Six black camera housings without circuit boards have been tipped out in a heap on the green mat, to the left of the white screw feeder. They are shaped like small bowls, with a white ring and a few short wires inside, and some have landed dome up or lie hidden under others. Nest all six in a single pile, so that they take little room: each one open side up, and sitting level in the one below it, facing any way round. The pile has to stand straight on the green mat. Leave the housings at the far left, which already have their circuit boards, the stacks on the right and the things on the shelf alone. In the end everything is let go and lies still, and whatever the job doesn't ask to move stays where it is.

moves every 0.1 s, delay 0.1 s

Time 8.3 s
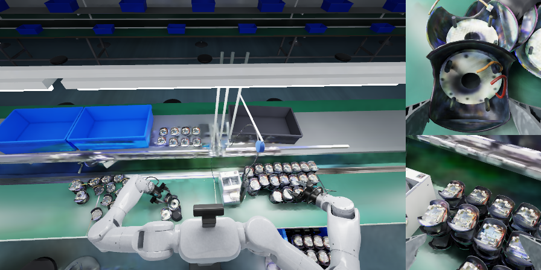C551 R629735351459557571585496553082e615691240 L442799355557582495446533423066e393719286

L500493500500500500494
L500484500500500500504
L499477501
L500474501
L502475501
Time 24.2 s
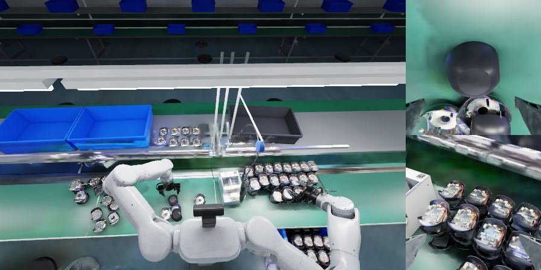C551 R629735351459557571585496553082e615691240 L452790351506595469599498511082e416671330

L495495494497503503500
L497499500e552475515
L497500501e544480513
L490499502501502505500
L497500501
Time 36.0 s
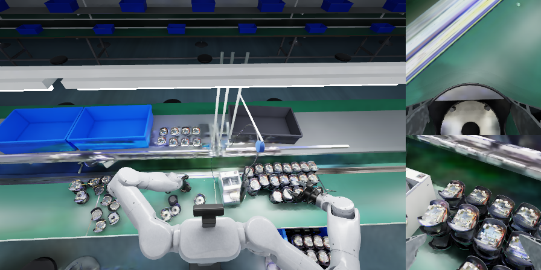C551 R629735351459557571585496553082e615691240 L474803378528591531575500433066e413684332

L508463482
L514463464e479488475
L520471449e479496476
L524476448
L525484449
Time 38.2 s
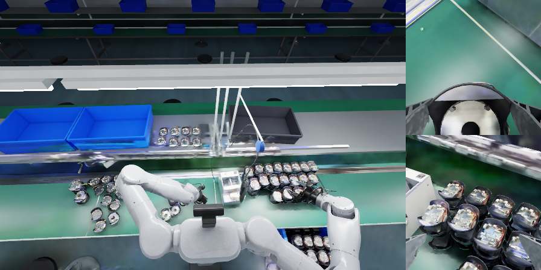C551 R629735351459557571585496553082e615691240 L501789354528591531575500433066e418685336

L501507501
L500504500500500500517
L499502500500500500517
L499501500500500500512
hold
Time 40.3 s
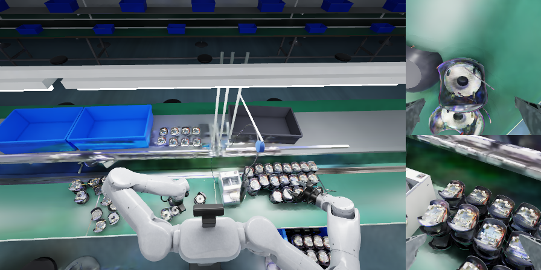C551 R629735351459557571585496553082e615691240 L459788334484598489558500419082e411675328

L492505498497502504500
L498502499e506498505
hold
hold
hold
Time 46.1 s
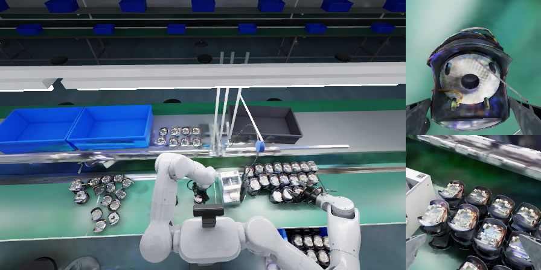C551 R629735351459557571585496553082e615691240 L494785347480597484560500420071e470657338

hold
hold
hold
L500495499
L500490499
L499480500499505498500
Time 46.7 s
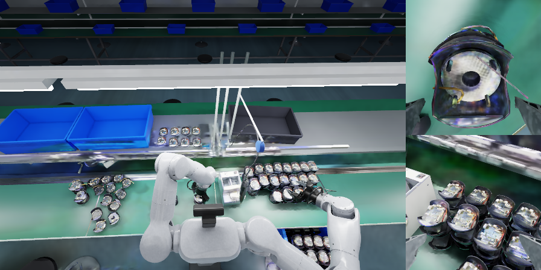C551 R629735351459557571585496553082e615691240 L493784347479597485560500420082e469656338

L498473499498509497500
L487480495498519494500e468485492
L476490491496529491500e457491495
L467498484495531491500
L464502484496531491500
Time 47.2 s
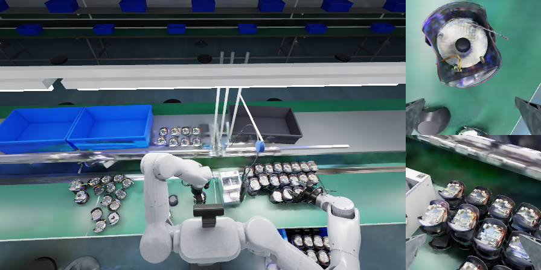C551 R629735351459557571585496553082e615691240 L486776345483598487528492404082e456650335

L461505481495530491500
L460507482496530492500
L458508482497530492500
L458509482498530493500
L458510482498529493500
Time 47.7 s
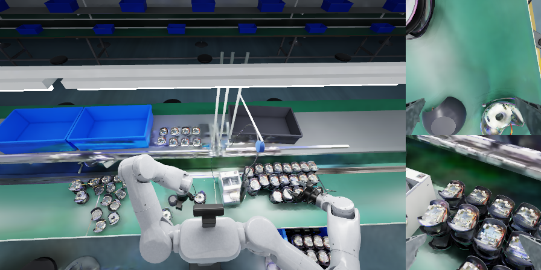C551 R629735351459557571585496553082e615691240 L469779338492599489473487405082e439648330

L459511482498530493500
L459513483500530493500e479500488
L460514483500530494500e480502491
L467514484500528494500
L473514487500526494500
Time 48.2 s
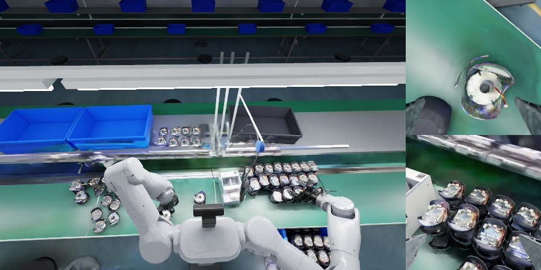C551 R629735351459557571585496553082e615691240 L449786331499600491423494437082e430647324

L483511490500518496500
L490508494500511498500
L497504498500506499500
L498502500
hold
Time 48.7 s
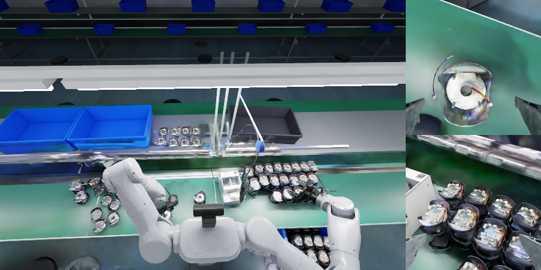C551 R629735351459557571585496553082e615691240 L441790327503600492407500463082e427649324

hold
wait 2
L503502498
L506505495
L507513492500499500500
L507519492
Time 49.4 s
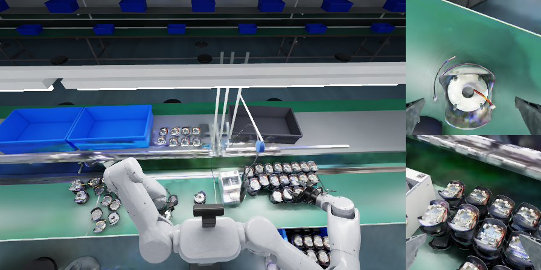C551 R629735351459557571585496553082e615691240 L442792327503600493407500463082e427651326

L506520492
L503519495
L502518497
L502517497
L501511498
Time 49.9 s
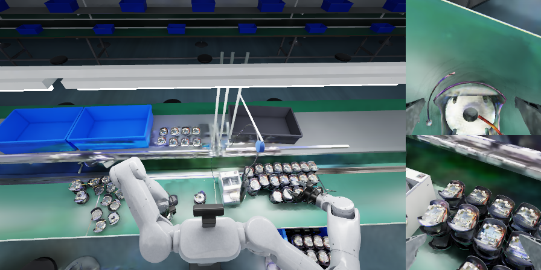C551 R629735351459557571585496553082e615691240 L444801324503600492407500462082e426660332

L501507499
L501503501500499500494
L501502500500499500494
L500501500500500500488
L499500500500500500488
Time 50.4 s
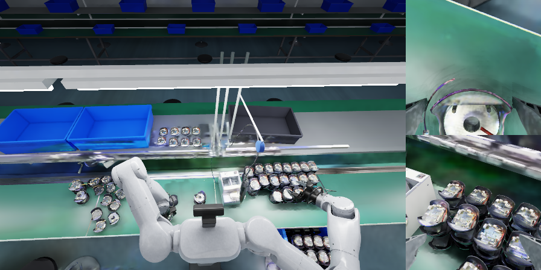C551 R629735351459557571585496553082e615691240 L444804324503600492407500462075e426663334

L500500501500500500488
L500500501500500500488
L500500500500500500488
L500500500501500500494
L500494500500500500494
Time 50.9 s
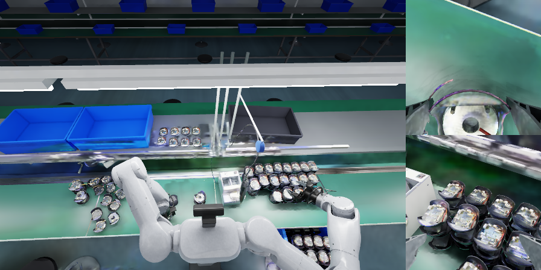C551 R629735351459557571585496553082e615691240 L444804324503600492407500462066e426663334

L500488499500500500494
L505473504500500500504
L511460506
L530458521
L546462530
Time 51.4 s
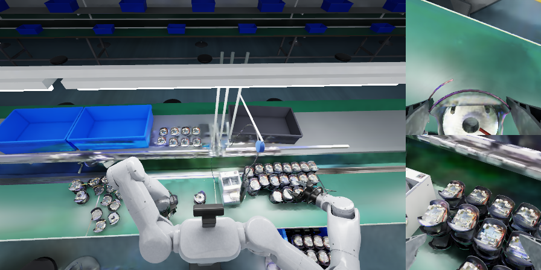C551 R629735351459557571585496553082e615691240 L448792325503599490408499461066e428653328

L555468535502502500500
L556471536
L558474535
L559476535
L557480532
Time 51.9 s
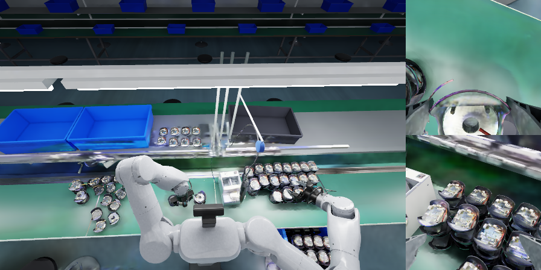C551 R629735351459557571585496553082e615691240 L475777341503600491408499461066e441644327

L555484530e524507512
L541491520e516508511
L529496511
L513500503
L504501501
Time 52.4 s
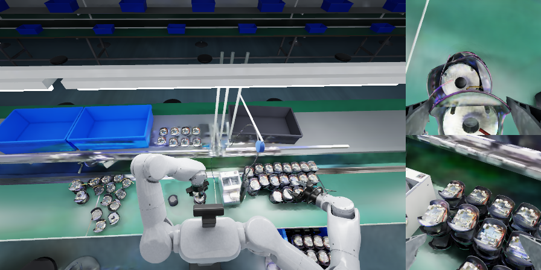C551 R629735351459557571585496553082e615691240 L495771351503600492408500462066e451646331

hold
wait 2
L503501495
L507502492
L511508488
L511515487
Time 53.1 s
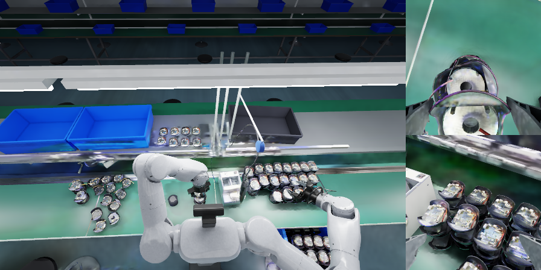C551 R629735351459557571585496553082e615691240 L498772350503600492408500462066e452647332

L507518489
L503517493
L501512497
L500508500
L500504501500500500517
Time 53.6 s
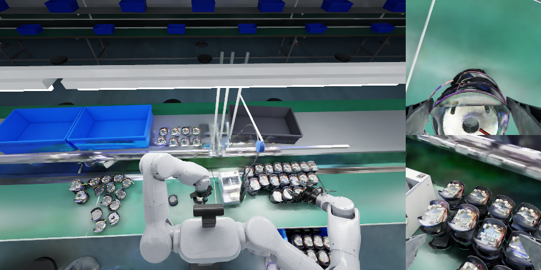C551 R629735351459557571585496553082e615691240 L501779346503600491408500462066e456651335

L499502500500500500517
L500501501501500500511
hold
hold
hold
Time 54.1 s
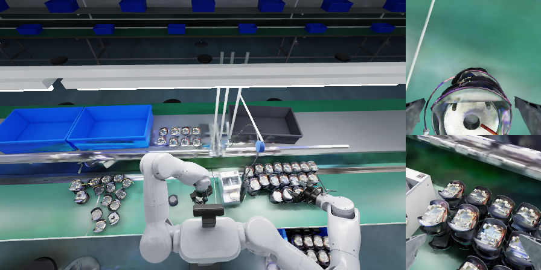C551 R629735351459557571585496553082e615691240 L501779347503600492408500462082e456651335

hold
L499495499
L500491500
L497479501502500500500
L493470501504500501500
L471484502511501503500
L451502502516502505500
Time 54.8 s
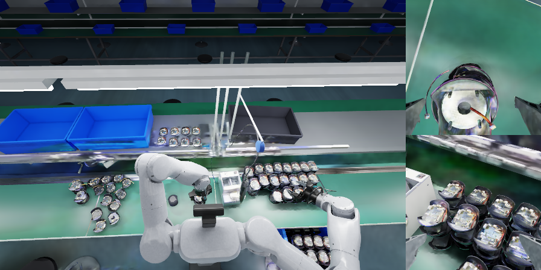C551 R629735351459557571585496553082e615691240 L497772347501600498407501463082e454646331

L440515496514502506500e480496492
L442519498513501505500e482504500
L443524496512500505500
L442527496512501506500
L448528496511501506500
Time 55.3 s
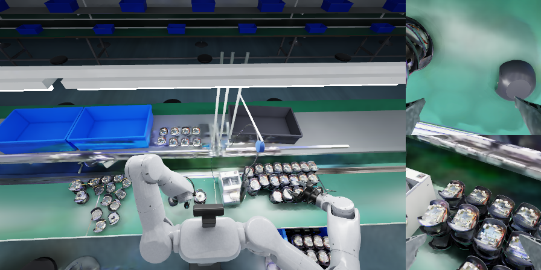C551 R629735351459557571585496553082e615691240 L472779349494597524406502467082e447644328

L452528496510500506500
L468522496507500504500
L481518496504500503500
L493509499
L497504500
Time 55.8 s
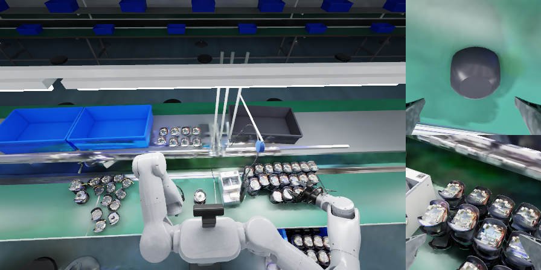C551 R629735351459557571585496553082e615691240 L453790349487590541405501468082e448657338

hold
hold
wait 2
L500502499505500502500
L500505498511500504500
L501512498519501507500
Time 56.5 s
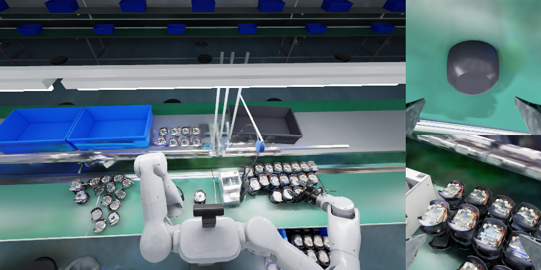C551 R629735351459557571585496553082e615691240 L452790351485587547405501468082e451661340

L500513495513500505500
L497512508526503510500e637576497
L496516516524504510500e607575493
L497519522521506509500e580570491
L500520525516507507500e555556491
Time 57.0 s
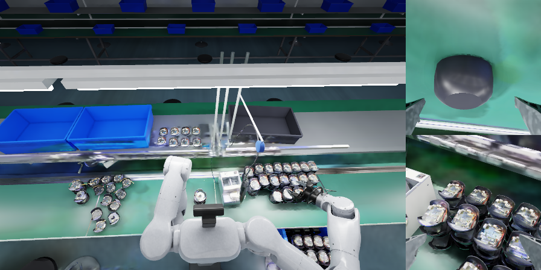C551 R629735351459557571585496553082e615691240 L450797349477577559407501463082e475677346

L502521521508506503500e529537493
L500515511
L496506506
L499503503500500501494
L499501501500500501494
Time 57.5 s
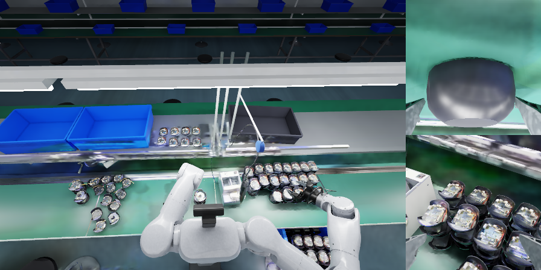C551 R629735351459557571585496553082e615691240 L450804357478570568405501469081e487691344

L500500500500500500488
L500500500500499500488
L500500500500499500488
L500500501501500500488
L500500501501500500488
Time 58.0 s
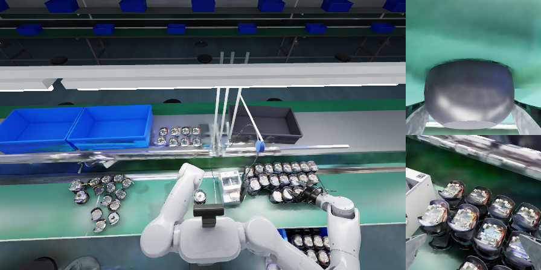C551 R629735351459557571585496553082e615691240 L450804357478570568405500469067e488691343

L499500499500499500494
L498500499500499500494
L499500500500500500494
L499500500500500500504
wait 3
L500496500
L500493500
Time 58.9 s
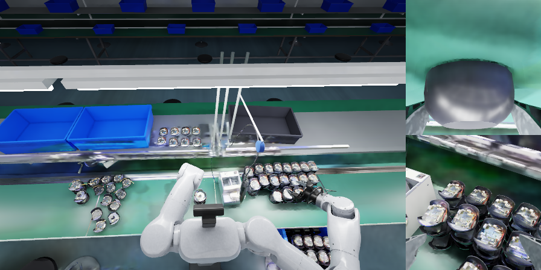C551 R629735351459557571585496553082e615691240 L450804357477569568405501468066e487692344

L501483500
L502476500
L504477501499498488500
L506481502497495476500e460462508
L499484502498493479500e458469507
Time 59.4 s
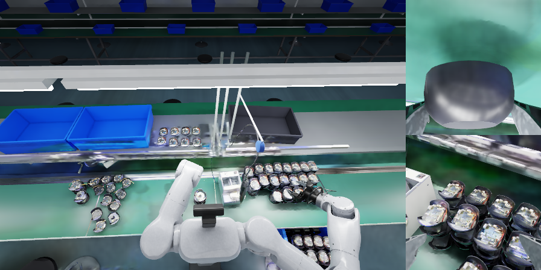C551 R629735351459557571585496553082e615691240 L452796356486574566406512467066e485682343

L498489503499494486500
L500496501499498493500
L499497502
hold
hold
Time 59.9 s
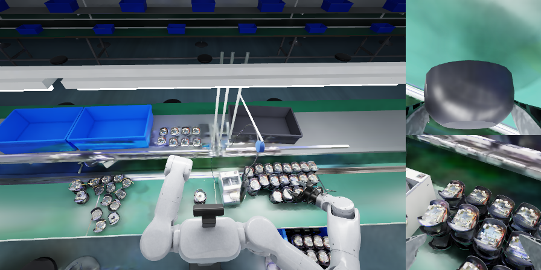C551 R629735351459557571585496553082e615691240 L451793356495577564412527461066e475674345

hold
L501500500499498494500
L502500500498497489500
L502498501496494480500
L505497501494491472500e456485500
L504496504492489469500e451485498
L505497504490488468500
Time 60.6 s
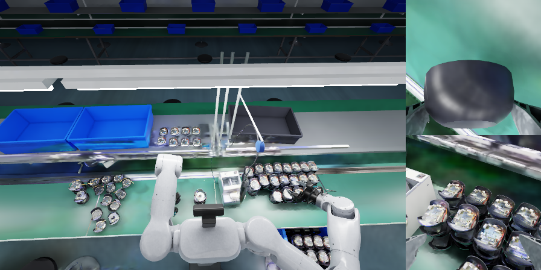C551 R629735351459557571585496553082e615691240 L456793355518580557430551450066e462670345

L505497505488489469500
L507498504487490469500
L507499505486490470500
L507501503485490470500
L507503503483492471500
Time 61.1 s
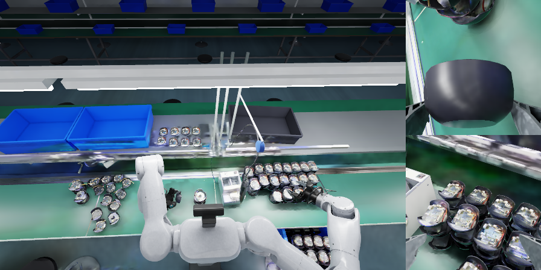C551 R629735351459557571585496553082e615691240 L462792355555571543478562425066e442670343

L508505502481493471500e460525492
L509506503481494472500e462531492
L509507502480494472500
L508511502479496473500
L507516501479497474500e408560426
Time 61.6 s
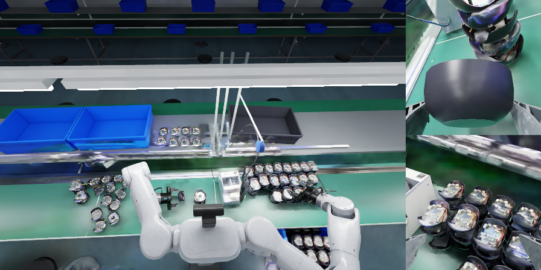C551 R629735351459557571585496553082e615691240 L467794354583549528512532406066e424684339

L505511507480496473500e416569419
L500509509480495473500e440574428
L491506510484495478500e459563441
L484504509488496483500e474550455
L482502508493496489517e484533467
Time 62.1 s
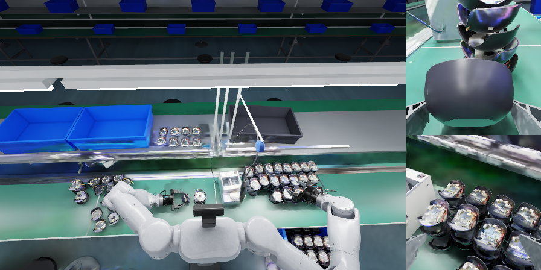C551 R629735351459557571585496553082e615691240 L474800354593531518518505402066e404703323

L487502505498497496517e490517479
L495502502500498499512
hold
hold
hold
